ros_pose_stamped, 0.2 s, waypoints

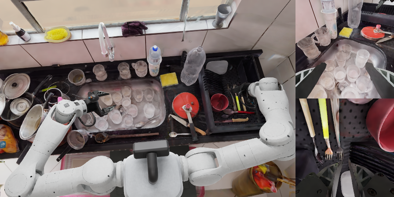R 414 -535 95, 41 15 -90, -3 99 15, 17. L 382 188 184, 39 -72 -57, -88 -47 0, 82. Camera -7 5 1182, 35 -1 -94, -8 -100 -1
right_pose: {position: {x: 0.4138, y: -0.5349, z: 0.0953}, orientation: {x: 0.001, y: 0.975, z: 0.076, w: 0.209}}
right_gripper: {position: 0.0169}
left_pose: {position: {x: 0.3818, y: 0.1877, z: 0.1835}, orientation: {x: 0.760, y: -0.457, z: 0.397, w: 0.238}}
left_gripper: {position: 0.0822}

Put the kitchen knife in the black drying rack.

right_pose: {position: {x: 0.3962, y: -0.4973, z: 0.1431}, orientation: {x: -0.049, y: 0.982, z: 0.063, w: 0.169}}
right_gripper: {position: 0.0402}
left_pose: {position: {x: 0.3820, y: 0.1877, z: 0.1833}, orientation: {x: 0.760, y: -0.457, z: 0.397, w: 0.237}}
left_gripper: {position: 0.0820}
